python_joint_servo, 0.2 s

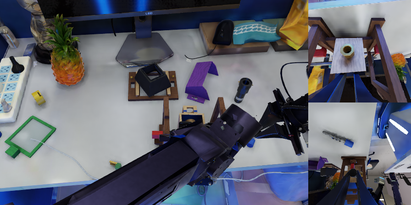R joints -25 98 67 -64 -34 78, 296 -334 94, 15 53 -83, -96 27 1, 15. L joints -67 137 120 -41 -36 142, 335 -178 108, 67 -16 -73, 26 96 4, 17. Camera 71 -12 607, 59 -15 -80, -25 -97 0
right.servo_j([-0.445, 1.708, 1.164, -1.111, -0.599, 1.358])
right.gripper.move(0.015)
left.servo_j([-1.166, 2.385, 2.097, -0.723, -0.620, 2.479])
left.gripper.move(0.017)

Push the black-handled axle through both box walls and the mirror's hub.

right.servo_j([-0.431, 1.704, 1.160, -1.099, -0.602, 1.380])
right.gripper.move(0.000)
left.gripper.move(0.000)
